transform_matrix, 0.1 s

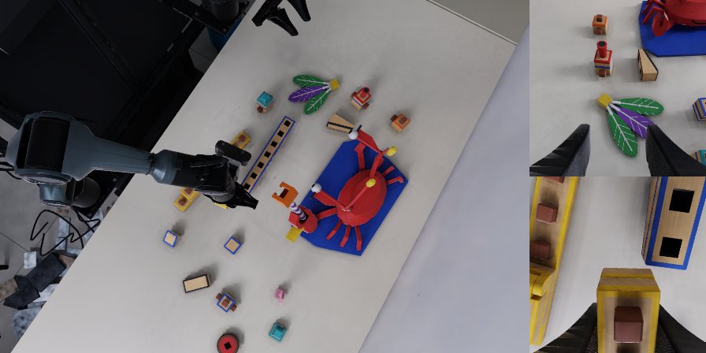R 296 -120 84, 1 2 -100, 99 14 1, 31. L 232 279 203, 77 -7 -63, -10 -99 -1, 41. Camera 453 -195 964, -12 18 -98, 84 55 0
right matrix: -0.143 0.990 0.008 0.296 0.990 0.143 0.017 -0.120 0.015 0.011 -1.000 0.084; gripper: 0.031
left matrix: 0.630 -0.099 0.770 0.232 -0.074 -0.995 -0.068 0.279 0.773 -0.014 -0.634 0.203; gripper: 0.041

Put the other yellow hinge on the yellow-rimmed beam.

right matrix: -0.052 0.998 0.018 0.283 0.998 0.052 0.023 -0.084 0.022 0.019 -1.000 0.097; gripper: 0.000
left matrix: 0.631 -0.099 0.770 0.232 -0.074 -0.995 -0.068 0.280 0.772 -0.014 -0.635 0.203; gripper: 0.042
